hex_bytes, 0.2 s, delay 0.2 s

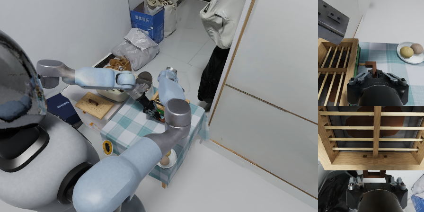R 116 936 865, 26 84 49, -89 0 46, 62. L 1 934 648, 59 74 -32, -47 0 -88, 12. Camera 1001, 0 78 62, 100 0 0

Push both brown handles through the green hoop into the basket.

81C7FE7FA800800800CC57F87E5804800800800FFF
